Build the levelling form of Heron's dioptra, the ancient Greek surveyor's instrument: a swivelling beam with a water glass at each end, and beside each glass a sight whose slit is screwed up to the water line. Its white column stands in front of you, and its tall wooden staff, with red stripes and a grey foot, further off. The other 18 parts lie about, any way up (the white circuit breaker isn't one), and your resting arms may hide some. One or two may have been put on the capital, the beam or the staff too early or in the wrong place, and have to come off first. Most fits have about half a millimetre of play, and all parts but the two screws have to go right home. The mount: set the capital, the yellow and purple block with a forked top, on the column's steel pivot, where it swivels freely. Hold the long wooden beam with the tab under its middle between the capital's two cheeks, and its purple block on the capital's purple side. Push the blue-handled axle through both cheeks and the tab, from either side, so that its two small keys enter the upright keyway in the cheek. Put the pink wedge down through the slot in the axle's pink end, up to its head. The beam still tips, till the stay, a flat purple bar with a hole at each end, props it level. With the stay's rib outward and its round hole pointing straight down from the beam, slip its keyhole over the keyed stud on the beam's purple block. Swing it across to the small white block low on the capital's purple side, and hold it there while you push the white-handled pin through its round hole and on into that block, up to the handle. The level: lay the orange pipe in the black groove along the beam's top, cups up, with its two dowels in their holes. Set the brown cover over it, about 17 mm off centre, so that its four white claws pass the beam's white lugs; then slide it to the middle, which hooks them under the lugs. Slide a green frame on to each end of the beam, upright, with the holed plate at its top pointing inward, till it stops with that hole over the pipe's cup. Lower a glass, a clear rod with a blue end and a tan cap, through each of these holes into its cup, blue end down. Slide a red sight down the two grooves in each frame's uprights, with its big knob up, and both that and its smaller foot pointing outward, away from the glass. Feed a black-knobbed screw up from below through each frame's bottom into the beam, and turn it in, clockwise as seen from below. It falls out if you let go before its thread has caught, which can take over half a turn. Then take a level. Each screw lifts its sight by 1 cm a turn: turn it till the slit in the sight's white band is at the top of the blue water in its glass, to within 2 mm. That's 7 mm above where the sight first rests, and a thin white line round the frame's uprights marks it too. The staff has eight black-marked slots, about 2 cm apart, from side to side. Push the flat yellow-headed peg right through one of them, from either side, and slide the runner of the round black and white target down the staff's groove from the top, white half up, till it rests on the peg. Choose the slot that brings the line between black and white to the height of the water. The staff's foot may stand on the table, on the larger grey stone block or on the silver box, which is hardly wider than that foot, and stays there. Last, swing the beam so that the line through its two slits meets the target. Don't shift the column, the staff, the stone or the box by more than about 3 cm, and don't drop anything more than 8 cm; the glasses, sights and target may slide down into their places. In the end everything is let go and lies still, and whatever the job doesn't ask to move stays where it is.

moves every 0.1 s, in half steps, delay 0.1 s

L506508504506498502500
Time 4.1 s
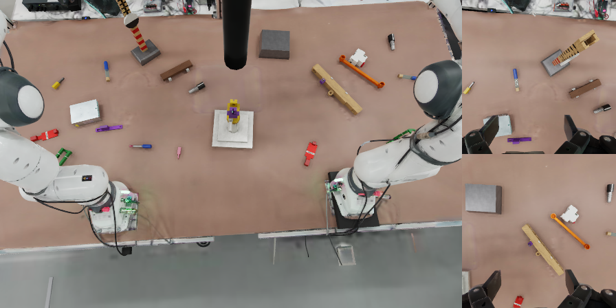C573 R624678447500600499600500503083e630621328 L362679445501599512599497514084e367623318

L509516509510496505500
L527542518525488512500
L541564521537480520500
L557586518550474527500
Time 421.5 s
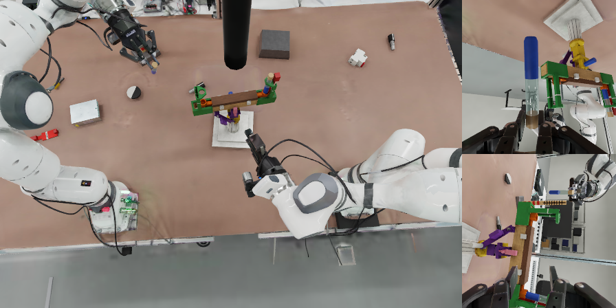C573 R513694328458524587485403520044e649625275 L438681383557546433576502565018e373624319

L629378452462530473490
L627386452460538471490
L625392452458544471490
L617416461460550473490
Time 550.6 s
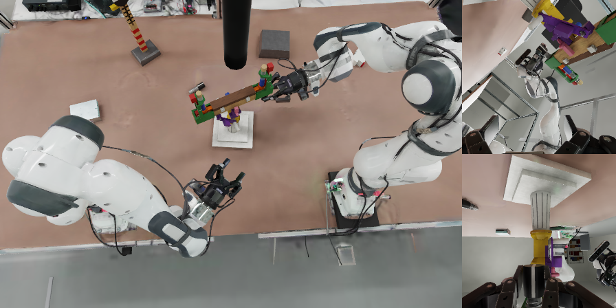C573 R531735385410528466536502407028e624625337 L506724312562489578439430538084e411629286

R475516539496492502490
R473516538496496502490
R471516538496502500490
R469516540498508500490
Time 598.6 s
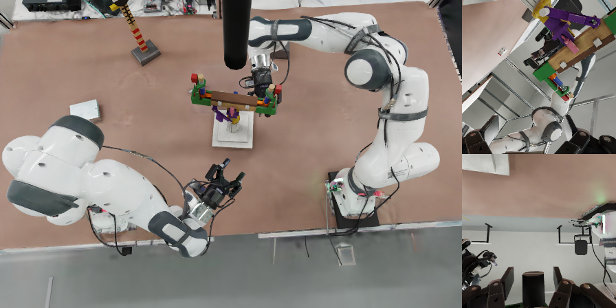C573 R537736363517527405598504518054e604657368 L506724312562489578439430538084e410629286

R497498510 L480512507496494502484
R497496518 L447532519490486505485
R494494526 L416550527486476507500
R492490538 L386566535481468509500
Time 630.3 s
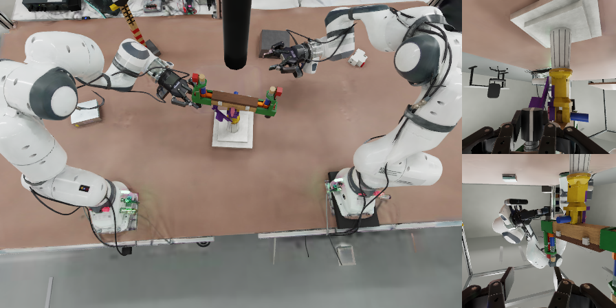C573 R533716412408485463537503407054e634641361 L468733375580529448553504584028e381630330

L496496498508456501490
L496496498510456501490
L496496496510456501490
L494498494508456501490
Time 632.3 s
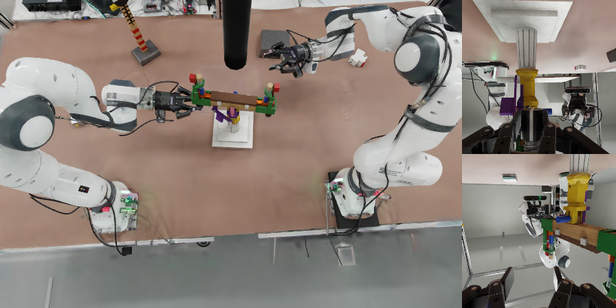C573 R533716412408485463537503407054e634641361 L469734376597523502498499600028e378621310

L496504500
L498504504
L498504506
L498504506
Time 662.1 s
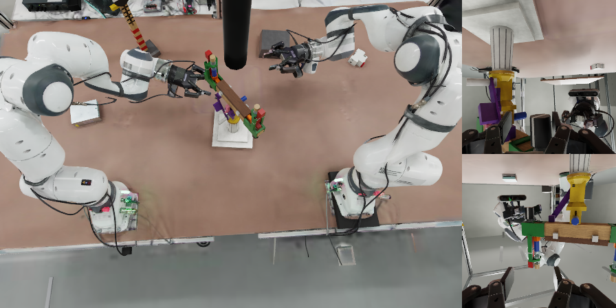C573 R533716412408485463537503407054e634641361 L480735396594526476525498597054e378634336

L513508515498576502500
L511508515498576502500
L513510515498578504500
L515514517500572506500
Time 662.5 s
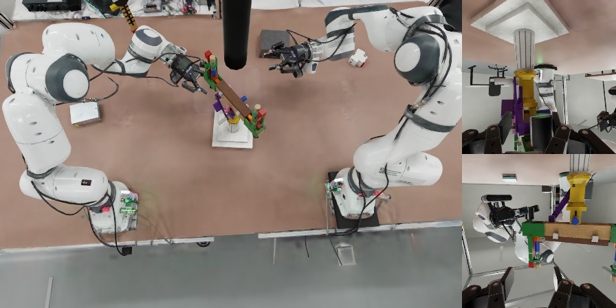C573 R533716412408485463537503407054e634641361 L479735394574524437566498575054e381650351

L517516517500566506500
L519516519502550506500
L517516519502536506500
L513512519504520506500
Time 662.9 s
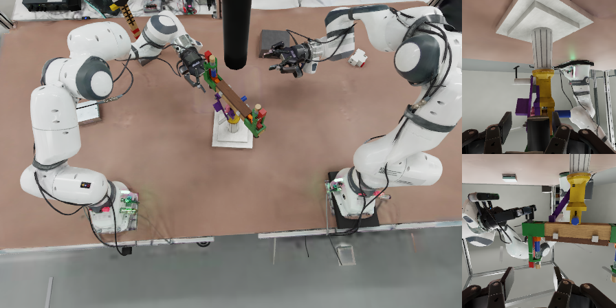C573 R533716412408485463537503407054e634641361 L479735394554523419584498555054e386666360

L509506517504510506500
L507500512504504506500
L505498508504502506500
L506498506503502508500
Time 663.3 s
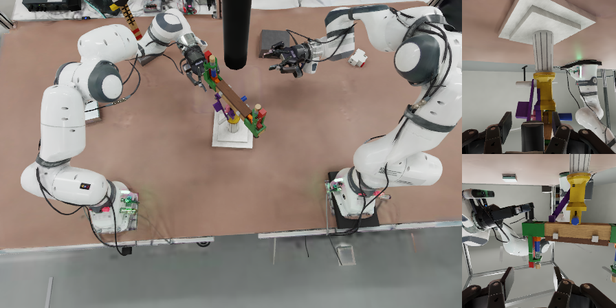C573 R533716412408485463537503407054e634641361 L480737396549523416587498550054e389673362

L506498502504502506500
L508500501
L506502498
L502502500
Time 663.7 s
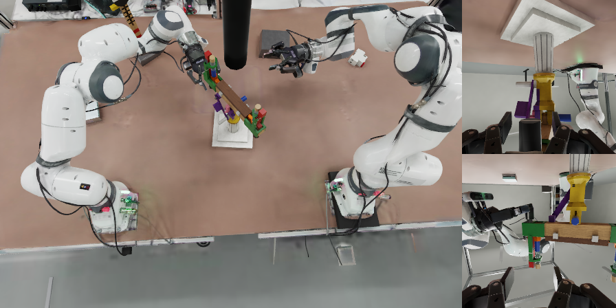C573 R533716412408485463537503407054e634641361 L481736396548526416587500549054e390674362

hold
hold
hold
hold
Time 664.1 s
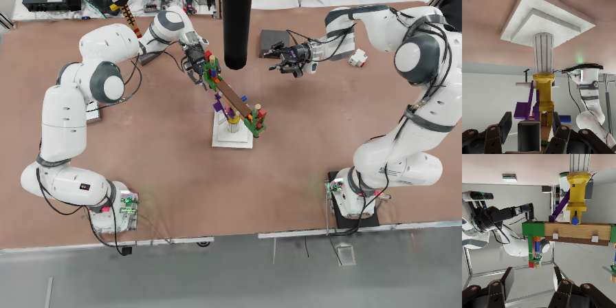C573 R533716412408485463537503407054e634641361 L481737396547526416587500549054e390674362

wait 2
L494496498500496500500
L492492495502494502500
L492494495502494502500
L495494492502494502500
L497494490
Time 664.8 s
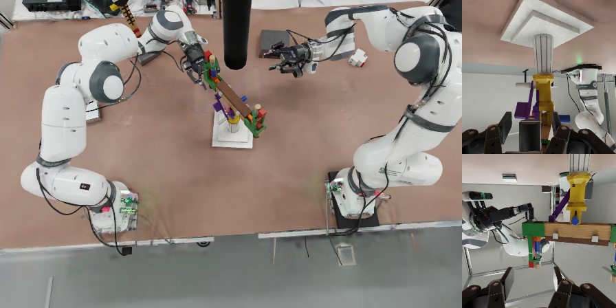C573 R533716412408485463537503407054e634641361 L480737397548526416587500550054e390674362

L499494488
L501492488
L501494488
L499494486
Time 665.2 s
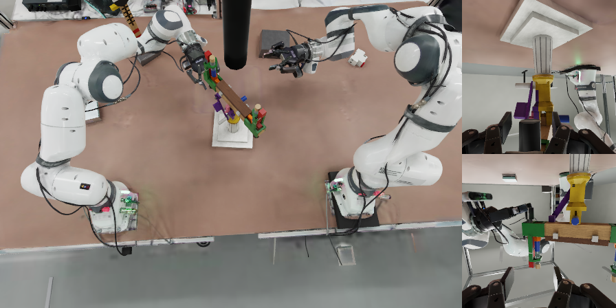C573 R533716412408485463537503407054e634641361 L480737398549527417586500551054e389673362

L497498484
L497504482
L499508486
L503508490
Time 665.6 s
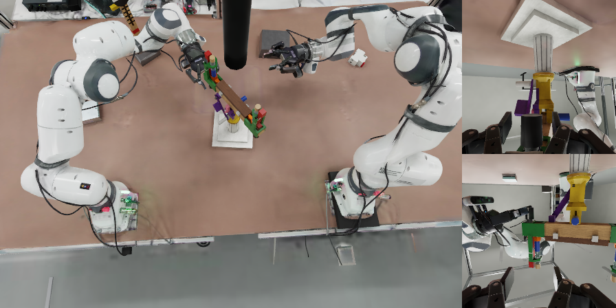C573 R533716412408485463537503407054e634641361 L479735397549529418586501552054e389669361

L504504498
L504500502
L504498506
L502500506
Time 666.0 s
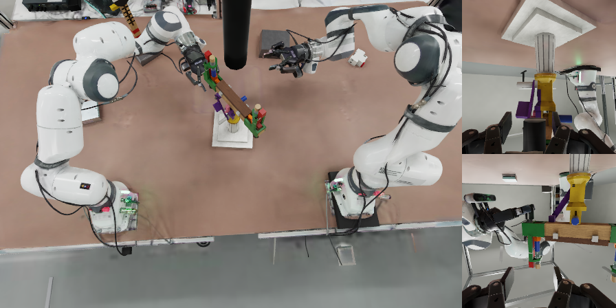C573 R533716412408485463537503407054e634641361 L480736395549528418586501552054e388669361

L502500506
L502500504
L502502504
L502502504
L502502504
L502502504
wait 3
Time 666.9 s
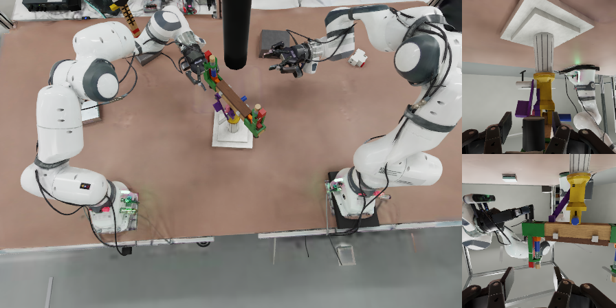C573 R533716412408485463537503407054e634641361 L480736396550528418585500552054e388669361

L502502500500502500460
L502502498500502500460
L502500498500502500460
L500500496500502500462
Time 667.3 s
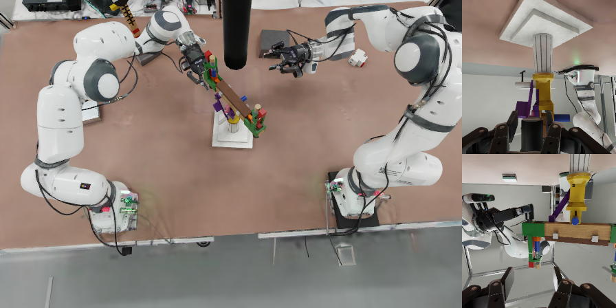C573 R533716412408485463537503407054e634641361 L480736396550528418585500552033e389669361

L498498496500502500472
L498498496500502500472
L498498496500502500472
L498500496
L498500496
L498500496
L498500496
L498500498500498500490
hold
L500500498500486500490
L500500498500478500490
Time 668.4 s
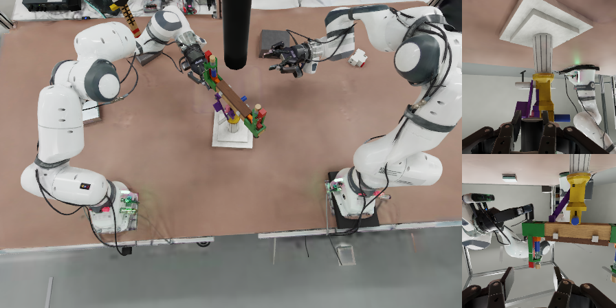C573 R533716412408485463537503407054e634641361 L480736396550527418586500552028e389669361

L500498498500460500490
L498498496500448500490
L492496493502438502490
L489494489502432502490
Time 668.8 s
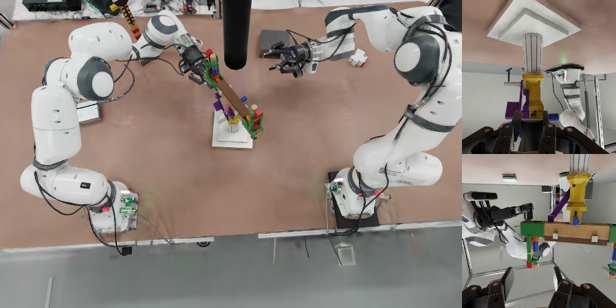C573 R533716412408485463537503407054e634641361 L482737398563525426576499565028e386663359

L483496487502430504490
L479496485502428506490
L479496483502428506490
L479496483501428508490
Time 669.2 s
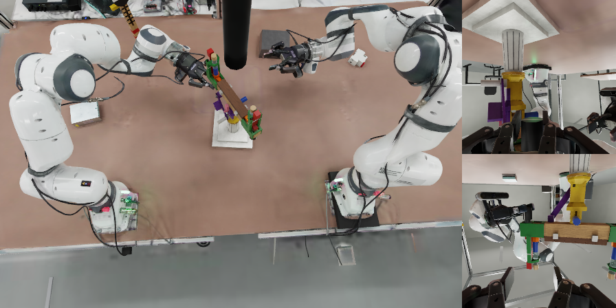C573 R533716412408485463537503407054e634641361 L484736400584523450551498586028e381648350

L477498484501428508490
L475500484499428508490
L473500482499430508490
L471500482497430508490
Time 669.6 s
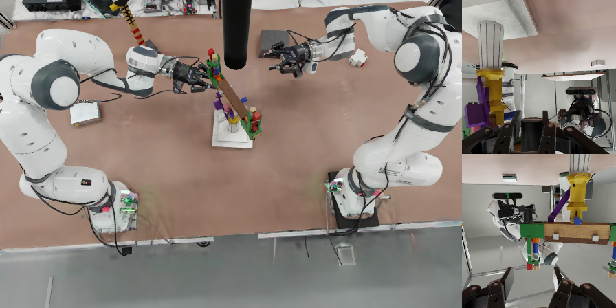C573 R533716412408485463537503407054e634641361 L485736401596522483518499598028e379636339

L469502482497432510490
L469502480497434510490
L469502480497434510490
L469502482497434510490
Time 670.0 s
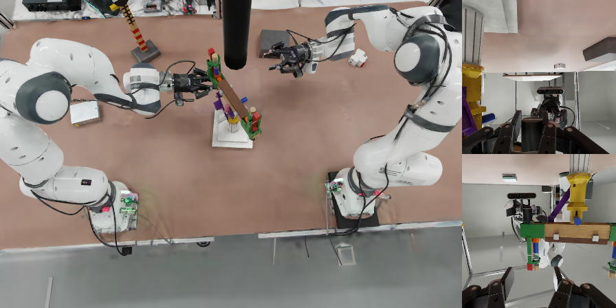C573 R533716412408485463537503407054e634641361 L485736402596521518482500598028e380629328

L469502480495440510490
L469502480495446510490
L469504478495462508490
L469504478495472508490
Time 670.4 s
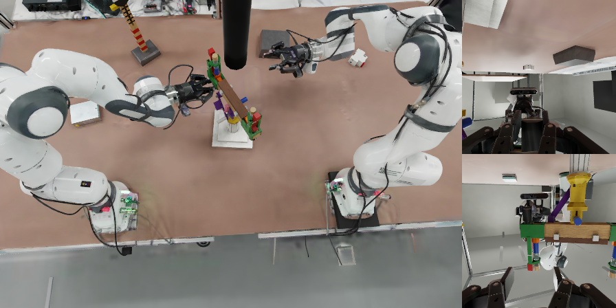C573 R533716412408485463537503407054e634641361 L484735402586522547452500588028e383626321

L471504478495484508490
L473504480495492508490
L475504480495496508490
L475504480497496508490
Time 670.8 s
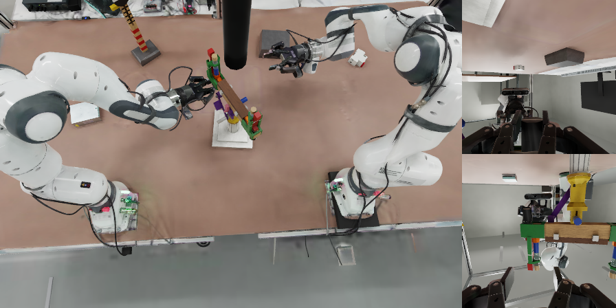C573 R533716412408485463537503407054e634641361 L484735402582522553446501584028e383625319

L475504480497496508490
L479502481498496506490
L483502483
L491502487
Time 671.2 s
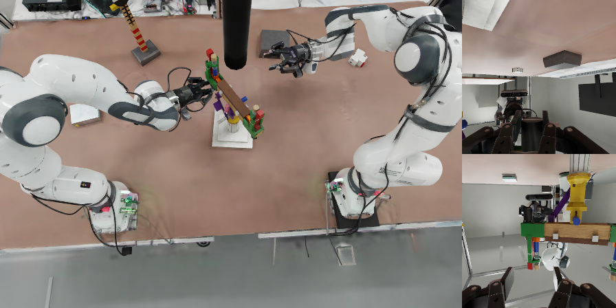C573 R533716412408485463537503407054e634641361 L481735401580525554444500583028e383624317

L496502494
L502502498
L506502500
L506502500
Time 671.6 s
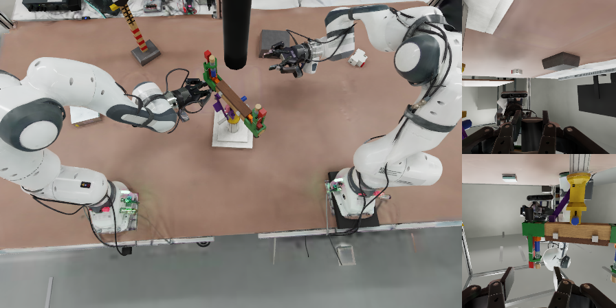C573 R533716412408485463537503407054e634641361 L480735399580526555444499583028e383623314

L506502500
L506504500
L506504500
L506504500
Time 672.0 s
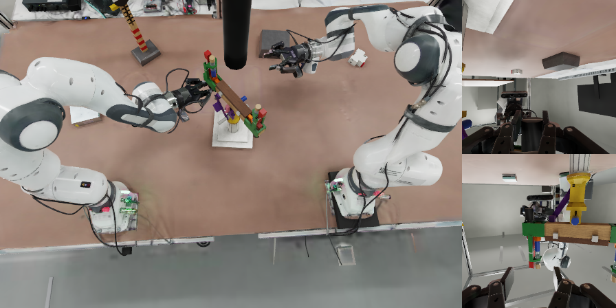C573 R533716412408485463537503407054e634641361 L480735399580526555444499583028e383623314

L506504500
L506504500
L506504500498502500526
L506504500500502500526
L506504500500502500526
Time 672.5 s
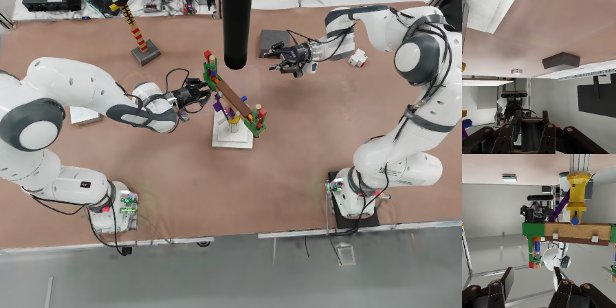C573 R533716412408485463537503407054e634641361 L480735399580526555444500583032e383623314

L504502504500502500519
L497500510500500500506
L495498514
L495498514
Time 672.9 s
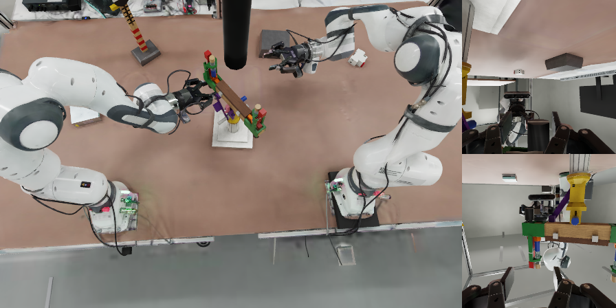C573 R533716412408485463537503407054e634641361 L481736398580526554444501583054e383623315

L495498512
L495500508
L498502504
hold
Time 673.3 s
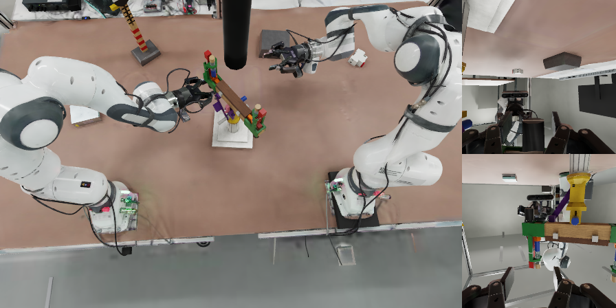C573 R533716412408485463537503407054e634641361 L481736400580525554444500583054e383624315

hold
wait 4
L496498496
L492496493
L483492487
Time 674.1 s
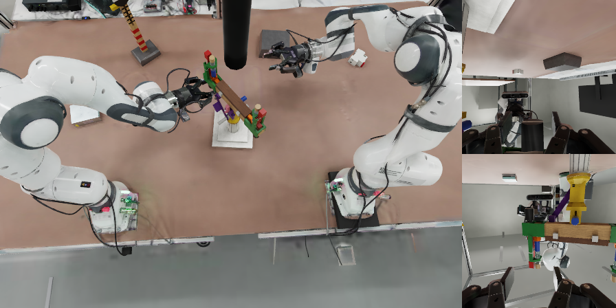C573 R533716412408485463537503407054e634641361 L481736400580526554444500583054e383624315

L471490480
L460486473
L448480465
L441470458506500500500
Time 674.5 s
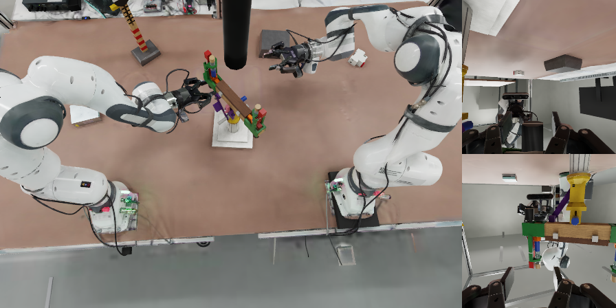C573 R533716412408485463537503407054e634641361 L479737399580527553445502583054e383623315

L435464452508500499500
L439462448514504499500
L443466446520506499500
L453472449526508500500
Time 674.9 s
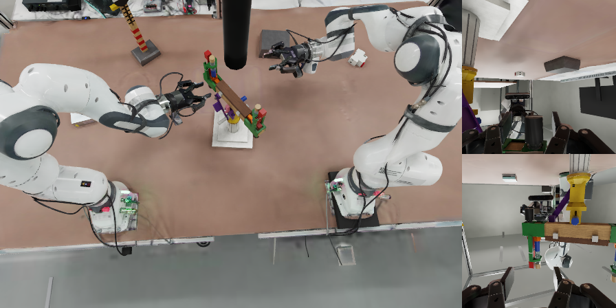C573 R533716412408485463537503407054e634641361 L473736394581527552446499584054e381621308

L459478451532510502500
L469486454544516505500
L477494456552520507500
L485502459562524508500
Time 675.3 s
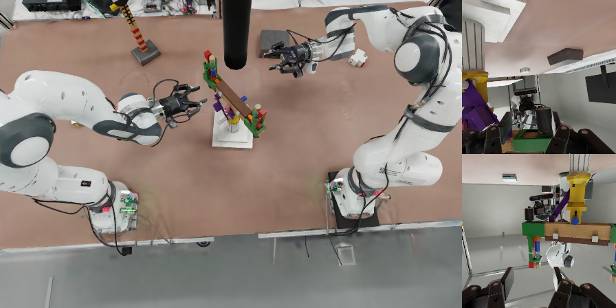C573 R533716412408485463537503407054e634641361 L470735388584521550452487587054e381620305

L493512459570526508500
L501522460574528509500
L507532460578528509500
L510534463578530509500
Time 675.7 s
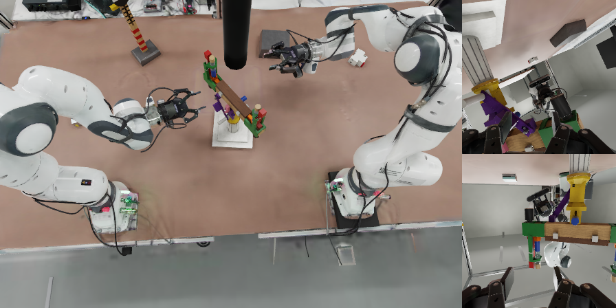C573 R533716412408485463537503407054e634641361 L471736382591510540468455583054e380622312

L512534465580530509500
L516530471580530507500
L520526473582530507500
L520524471582530507500
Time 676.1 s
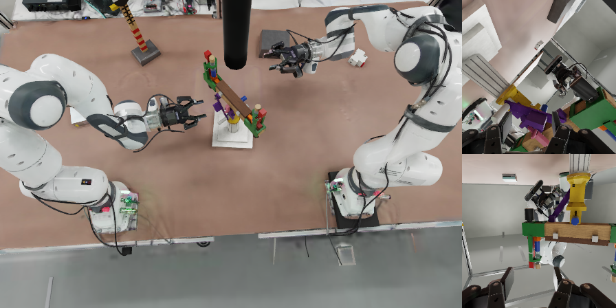C573 R533716412408485463537503407054e634641361 L473741374597503525487424564054e378628326

L522524469582532507500
L522522465582532507500
L524522463582534505500
L526522464576532507500
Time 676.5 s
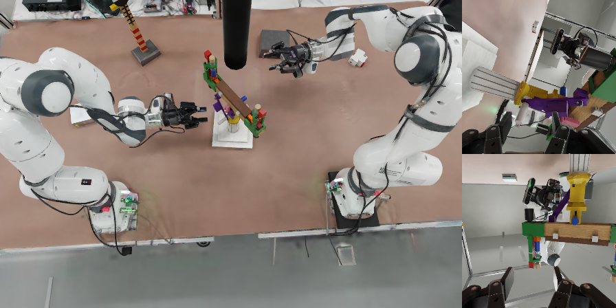C573 R533716412408485463537503407054e634641361 L475746369600503507500405530054e378633334

L524522465570528506500
L522518473554520505500
L517512479542516505500
L511506487526510502500
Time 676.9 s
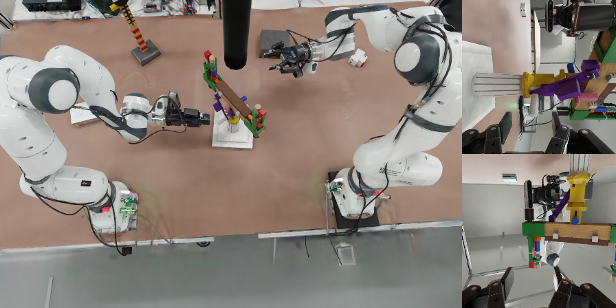C573 R533716412408485463537503407054e634641361 L477750365600506494506400499054e380635337

L507502492516504499500
L502500494512502499500
L502500494508500499500
L503500492508500499500
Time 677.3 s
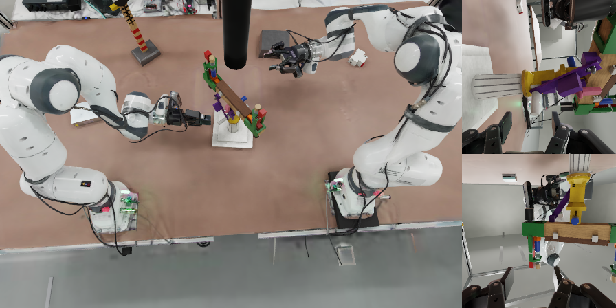C573 R533716412408485463537503407054e634641361 L478750365599507492507401492054e380635337

L503500492508500499500
L502500494
L502498496
hold
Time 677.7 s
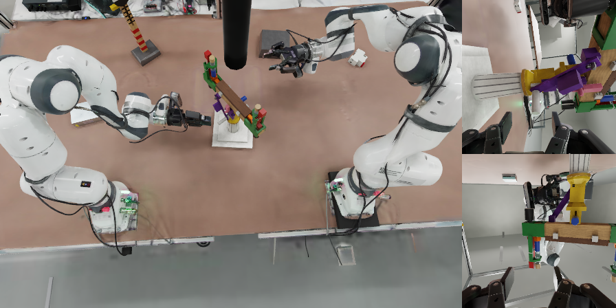C573 R533716412408485463537503407054e634641361 L478750364599507491507401489054e381635337

hold
hold
L500496502
L500496502
L500496500
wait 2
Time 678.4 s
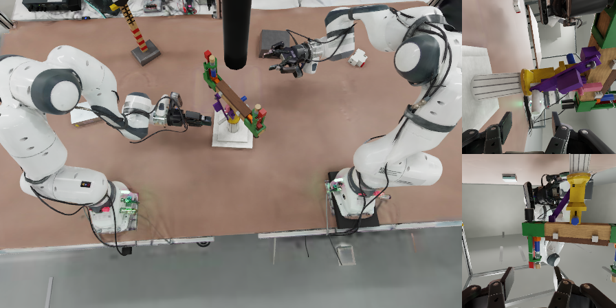C573 R533716412408485463537503407054e634641361 L479750364599507491506401488054e381635337

hold
hold
hold
hold
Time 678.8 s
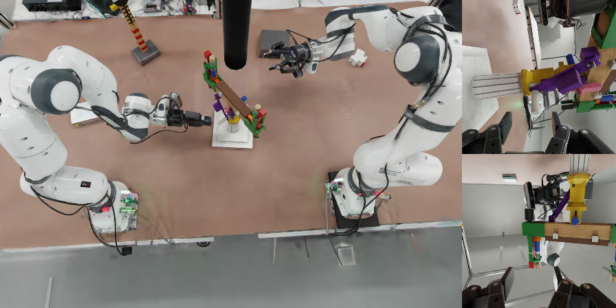C573 R533716412408485463537503407054e634641361 L479750364599507492506401489054e381635337

hold
L504498500
L508498501
L518500499498500502500
L528500500
L538502498
L546504499
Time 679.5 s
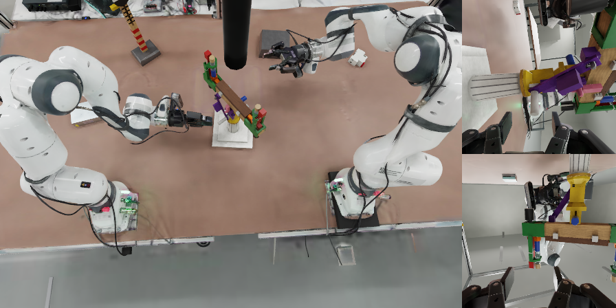C573 R533716412408485463537503407054e634641361 L480750363600506493506401489054e382635336

L548506503
L548510505
L544512507
L542514509
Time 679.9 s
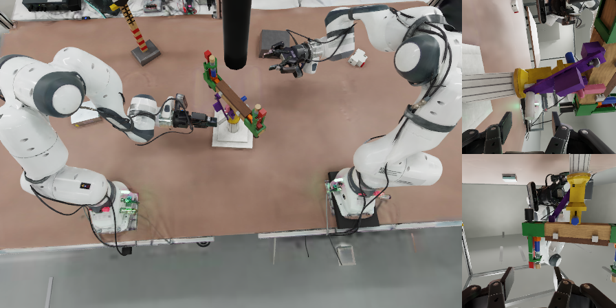C573 R533716412408485463537503407054e634641361 L485749362600506493505401489054e384635336

L536516508
L533516510
L527514510
L523514510
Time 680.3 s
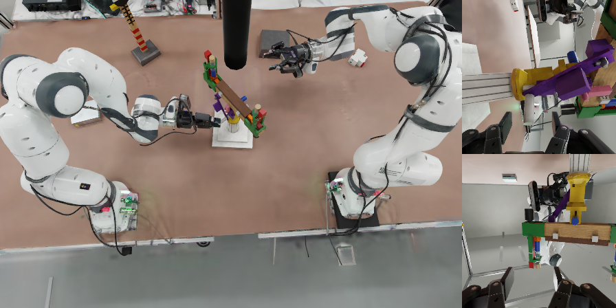C573 R533716412408485463537503407054e634641361 L489749362600506493505401489054e385636336

L519512509
L517512511
L515512511
L515512511
L515512509
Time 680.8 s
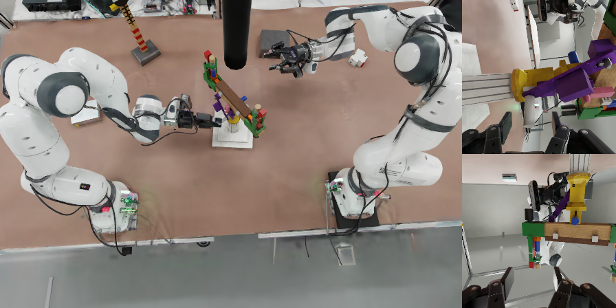C573 R533716412408485463537503407054e634641361 L490750362600506493506401489054e386636337

L513510509
L508506507
L502504504
hold
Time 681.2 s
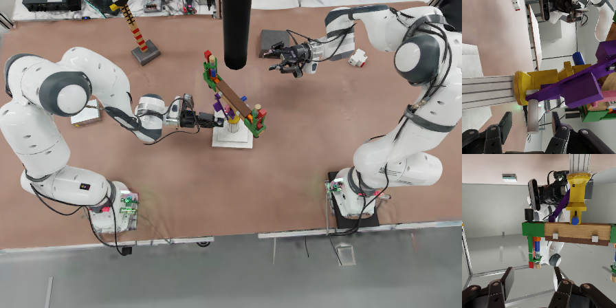C573 R533716412408485463537503407054e634641361 L492751363599508492507401489054e386637338

L496498502
L496496502
L496496502
L496496500
L496496500
